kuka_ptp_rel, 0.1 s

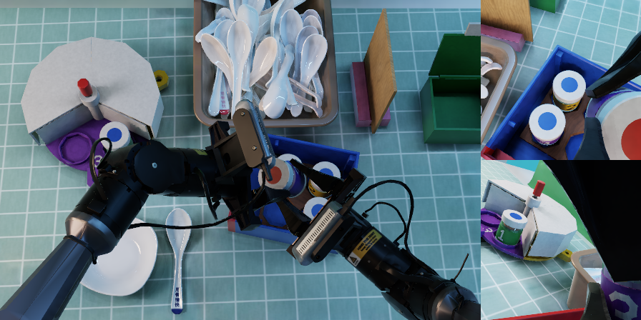R joints 35 94 -29 -12 -56 -20, 322 -28 181, 71 70 -11, 67 -61 43, 44. L joints -28 94 -74 -49 48 71, 319 -7 214, 18 -72 -67, -96 -28 5, 46. Camera 53 40 1034, 33 0 -94, -1 -100 0

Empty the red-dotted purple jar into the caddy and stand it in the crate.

R: PTP_REL {A1 0.10, A2 0.07, A3 -0.07, A4 0.15, A5 -0.21, A6 -0.12}
R: GRIP(0.0)
L: PTP_REL {A1 -0.77, A2 -0.71, A3 0.87, A4 0.99, A5 -2.03, A6 -5.53}
L: GRIP(0.6)
